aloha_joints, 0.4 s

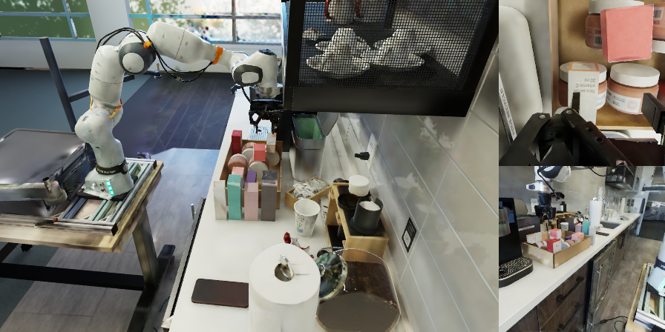R joints 2 21 14 -94 -4 117 -77, 646 166 194, 1 4 -100, -100 -4 -1, 65. Camera 729 -1108 862, -10 83 -55, 99 12 0
[0.037, 0.373, 0.236, -1.645, -0.063, 2.039, -1.344, 0.74]

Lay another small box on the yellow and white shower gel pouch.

[0.100, 0.483, 0.227, -1.480, -0.114, 1.957, -1.258, 0.79]
